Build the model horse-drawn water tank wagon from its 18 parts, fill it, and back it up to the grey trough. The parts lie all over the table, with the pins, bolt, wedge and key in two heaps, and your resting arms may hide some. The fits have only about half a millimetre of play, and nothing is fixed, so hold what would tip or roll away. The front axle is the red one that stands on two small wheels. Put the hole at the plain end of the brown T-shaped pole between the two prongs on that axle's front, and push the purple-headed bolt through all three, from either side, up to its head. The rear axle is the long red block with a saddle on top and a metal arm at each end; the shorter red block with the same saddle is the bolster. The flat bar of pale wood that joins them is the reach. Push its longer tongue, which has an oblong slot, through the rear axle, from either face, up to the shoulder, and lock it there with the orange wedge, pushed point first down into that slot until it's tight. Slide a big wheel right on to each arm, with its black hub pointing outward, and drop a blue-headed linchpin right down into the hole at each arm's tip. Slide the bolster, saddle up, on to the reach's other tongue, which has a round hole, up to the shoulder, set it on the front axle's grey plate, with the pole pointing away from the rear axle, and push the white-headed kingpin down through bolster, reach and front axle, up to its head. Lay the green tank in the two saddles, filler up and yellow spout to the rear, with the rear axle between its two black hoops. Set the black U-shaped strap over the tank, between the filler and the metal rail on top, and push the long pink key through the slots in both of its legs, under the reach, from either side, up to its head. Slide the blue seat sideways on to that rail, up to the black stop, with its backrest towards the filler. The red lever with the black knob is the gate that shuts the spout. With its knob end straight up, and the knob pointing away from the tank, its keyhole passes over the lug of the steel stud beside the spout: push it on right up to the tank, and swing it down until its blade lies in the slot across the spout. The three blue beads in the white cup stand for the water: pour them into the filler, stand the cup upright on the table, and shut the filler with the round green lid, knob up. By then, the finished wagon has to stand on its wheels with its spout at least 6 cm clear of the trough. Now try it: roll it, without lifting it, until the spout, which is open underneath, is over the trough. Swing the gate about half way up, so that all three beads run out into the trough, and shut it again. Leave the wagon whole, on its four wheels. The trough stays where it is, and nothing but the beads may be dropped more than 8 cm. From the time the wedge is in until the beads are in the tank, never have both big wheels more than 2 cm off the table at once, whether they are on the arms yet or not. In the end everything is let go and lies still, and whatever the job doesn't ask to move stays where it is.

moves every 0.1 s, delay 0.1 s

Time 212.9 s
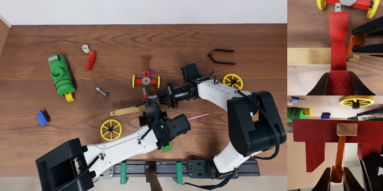C571 R505665303406528482519501402011 L500670293483577561597503522020

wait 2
R501498500
R501495500
R503492500499500499490
R506490500498500499490
R506490499
R506489500500499502490
R505490501
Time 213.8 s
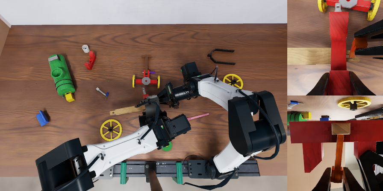C571 R506664302407532481519496402011 L500669293483576562597504523020

R503490502502500504491 L502501499
R501491501502500505491 L502501498
R501491500501500504491 L502501498
R501491499500500504491 L502501498
R501491500500500504491 L502501498
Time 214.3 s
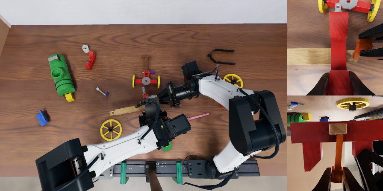C571 R506664303407532481520498402011 L500669293482576563597504523020

R501491500500500504491 L502501498
R500491500500500504491 L502501499
R499491500500500504491
R499492500500500503491
R499493500
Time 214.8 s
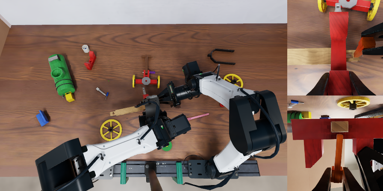C571 R507663303407530481520498402011 L500669293483577562597504522020

R499495500
R500496500
R500497500
R500497500
R500498500
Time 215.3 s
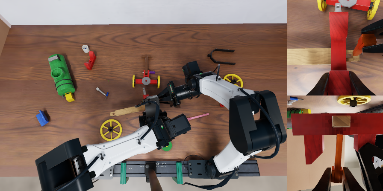C571 R506662303406529481520498402011 L500669293483577562597503522020

R500498500
hold
hold
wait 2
R499503500
R499505500500500498491
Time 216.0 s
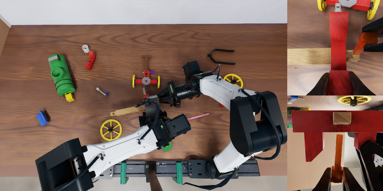C571 R506662303406529481520499402011 L500669293483577562597503522020

R499505499
R499506499
R499506499
R499506499
R499506498
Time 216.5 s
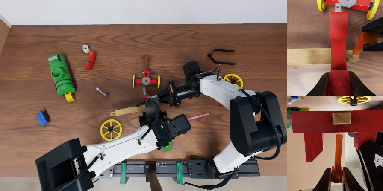C571 R506662303406529481519498402011 L500669293483577562597503522020

R499506498
R500506498
R500505498
R500504497
R500504497
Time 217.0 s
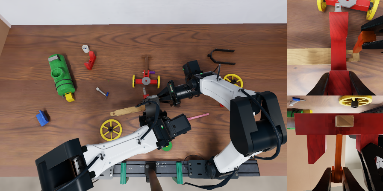C571 R506662303407531482519499402011 L501669293483577562597503522020

R499503497
R498503497
R497502497
R496502497
R496501498
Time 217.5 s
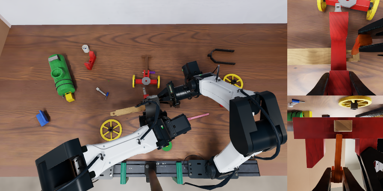C571 R506663303407531482519499402011 L501669293483577562597503522020

R497500498
R498499498
R499499498
R499498499
R499498499
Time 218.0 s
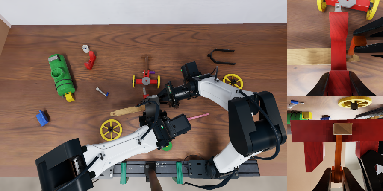C571 R505664303407531481519498402010 L501669293483577562597503522020

R499498499
hold
R500499500
R500500500
R500502500
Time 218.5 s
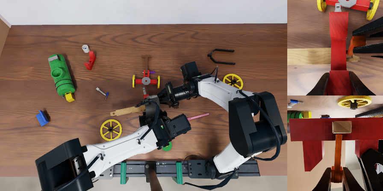C571 R505664302407531481519498402010 L501669293483577562597503522020

R500503500
R500503500
R500503500
R500503501
R500504502
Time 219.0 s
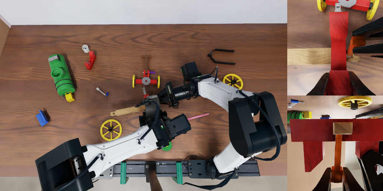C571 R505664303407531482519499402010 L501669293483577562597503522020

R499504502
R499504502
R499505502
R499506502
R500507501
R500507501
R500507501
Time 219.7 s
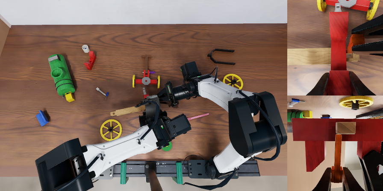C571 R505664303407531482519500402010 L501669293483577562597503522020

R500507501
R500507501
R500507501
R500506501
R500505501
R500504501
R500503501
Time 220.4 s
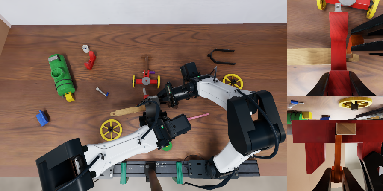C571 R505665303407530481519498402010 L501670293483577561597503522020

R500502502 L499498501
R500502502 L499498501
R500502502 L499498501
R500502502 L499498501
R500502502 L499498501
R500502502 L499498501
R500502501 L499498501
R501501501 L499498501
R501498501 L499498501
R501494501
R504492500499500499491
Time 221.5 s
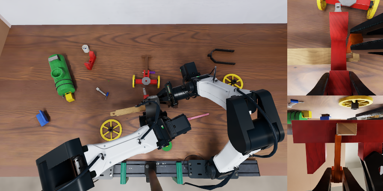C571 R504664303406529481519498402010 L501670293483577562597504522020

R507490499
R508490498
R507489499502500501491
R506489501502501502491
R504490502503501502491
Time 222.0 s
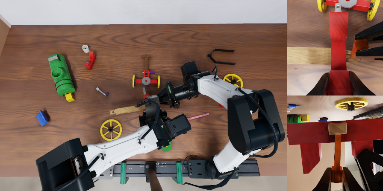C571 R506664302408533479520494402010 L500669293483576562597504522020

R503489502502501503491
R503489501502501503491
R503489501502501503491
R503489501502501503491
R502490501502500503491
R501490500502500502491
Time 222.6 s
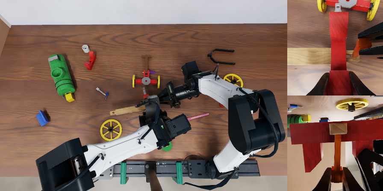C571 R507664303408533480519494402010 L500669293483576562597503522020

R500491500502500502491
R499492500 L500502499
R499494500 L500502499
R499496500 L500503499
R499497500 L500503499
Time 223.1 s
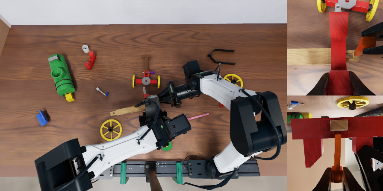C571 R507662303407533481519497402010 L501669293483576562597503522020

R499497500 L500503499
R499498500 L500502499
R499498500 L500502499
L500502499
L500502499
L500502499
L500502499
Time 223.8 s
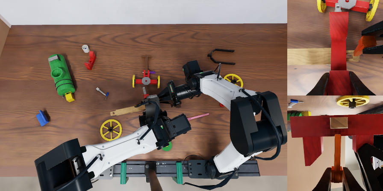C571 R507662303407532481519497402010 L501669293484577562597503522020

R497501500497499497491 L500502499
R495502500494498494491
R494504500494497494491
R494510499495497493491
R496516497495498494491
R497519497495499494491
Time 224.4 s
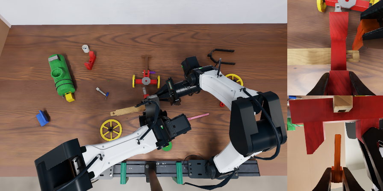C571 R505658304408533478521493402010 L501669293484577562597503522020

R498518497495499495491
R499518497495499495491
R499518497496499496491
R499517498497499496491
R499514498497499496491
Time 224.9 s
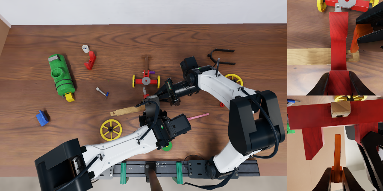C571 R505660303409535477521490403010 L501669293484577562597503522020

R500508498498499497491
R500504499
hold
hold
hold
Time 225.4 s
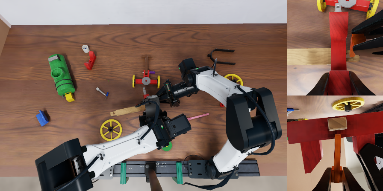C571 R505663303410537476521488403010 L501669293483577562597503522020

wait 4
R500501499
R499502499
R499502498499500501491
R499503498
R499503498
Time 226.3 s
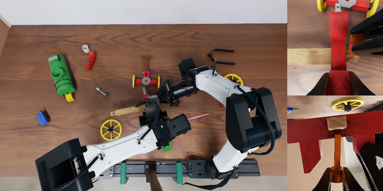C571 R504663303410537475522488403010 L501669293483577562597503522020

R499502498
R500501498
R500501498
R500501498
R500501498
R501501497
R501501497
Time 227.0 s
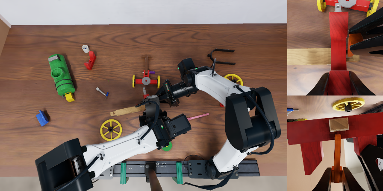C571 R504663303410537475522488403010 L501669293483577562597503522020

R501501497
R500500498
hold
hold
hold
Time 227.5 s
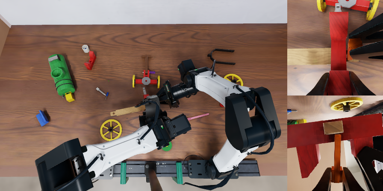C571 R504664302410536475522486403010 L501669293483577562597503522020

hold
R500501500
R501502500
R501502501501500501491
R500502501
R500502501
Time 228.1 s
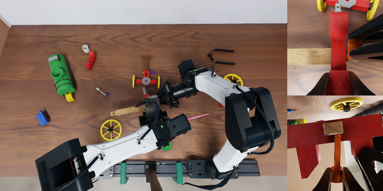C571 R504664302410535475522487403010 L501669293483577562597503522020

R501502501
R501502502
R500502502
R500502503
R500501503
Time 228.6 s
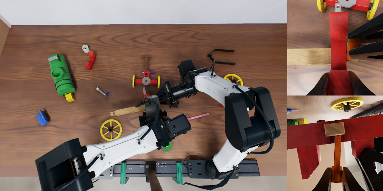C571 R504664302410535475522487403010 L501669293483577562597503522020

R500501504
R500501504
R500502504
R500502505
R500503504
R500503504
R500503505
R500503504
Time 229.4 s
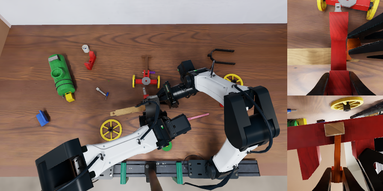C571 R504664302409534475522486403010 L500669293483577562597504522020

R501503504
R501503504
R501503504
R500503504
R500502504
R500502504
R500501503
R500501502
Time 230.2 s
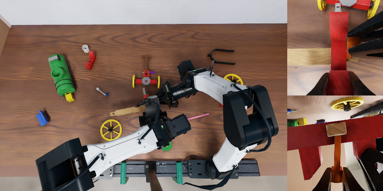C571 R504665302410534475522486403010 L500670293483577561597504522020

hold
R500498501
R500498501
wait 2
R500500499503501501491
R501501498506501502491
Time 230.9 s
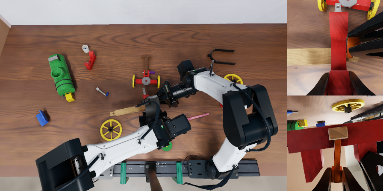C571 R504665303409534475522488403010 L500669293482576562597504523020

R502502495508501502491
R504503492508501502491 L503501497
R504502492507501502491 L503501497
R504502492507501502491 L502501497
R504500493505501501491 L502501497
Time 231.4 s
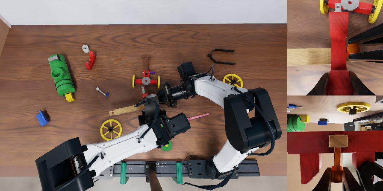C571 R503667302408533480522502402010 L500669294482576563597504524020

R504500493503501501491 L502501497
R503502494 L502501498
R502503494 L501501498
R502505495 L501501498
R501507495
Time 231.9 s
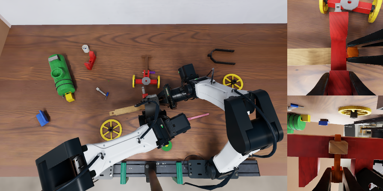C571 R504668302407533481522506403010 L500669294482576562597504523020

R501508495
R501509495
R501510495
R501511496
R501513496
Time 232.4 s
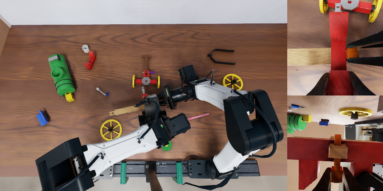C571 R504669302407532482521507402010 L500669294482576562597504523020

R501513496
R501512496
R502512496
R502512496
R502512496
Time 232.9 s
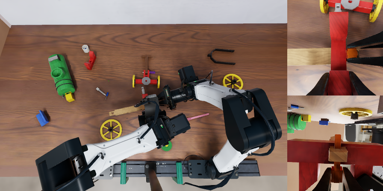C571 R503670302407531482521506402010 L499669294482576562597504523020

R502511496
R502511497
R502511497
R502510497 L502498500
R502509497 L502498501
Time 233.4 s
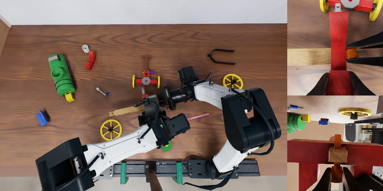C571 R503671301407531482521506402010 L499670294482577562597504523020

R502509497 L501498501
R502509498 L501498501
R502509498 L501498501
R501509498 L501498501
R501509498 L501498501
R502509498 L501498501
R502509498 L501498501
R502509498 L501498501
R501509498 L501498501
R501509497500500498516 L501498501
R502509498500500498516 L501499501
R502509497499500498512 L501499501
R501505496 L499499503
R501502497 L498498503
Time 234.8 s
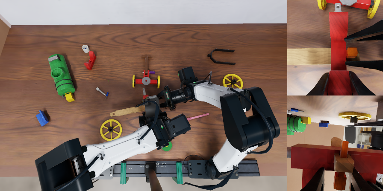C571 R504672302407532482521507403024 L500670293483578561597503522020

R501502497 L498498503
R501501497 L499498503
R501501497 L499498503
R501501498 L499498503
R500501498 L499498503
R504495501 L499498503
R509490504499501501500 L499498503
R509488507502500503500 L498499504
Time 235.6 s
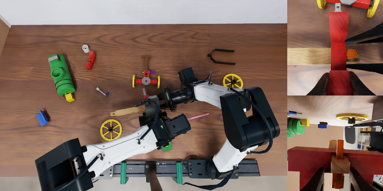C571 R505673300408534481521501402025 L501669293484578561597502522020

R506485511506500505500 L496501502
R506486511506499505500 L494503501501499503490
R506485510505500505500 L494504500
R506486510506500505500 L494504500
R503487509506500505500 L495504499
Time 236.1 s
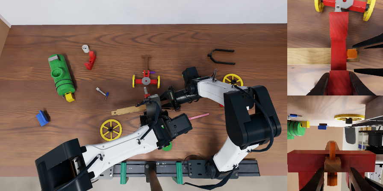C571 R509672301408534481521502402025 L502668293485577562597501522020

R500487509505500505500 L495505499
R499488508504500504500 L496505499
R498488508503500504500 L496505498
R498489507502500504500 L496505498
R498489507502500504500 L496505498
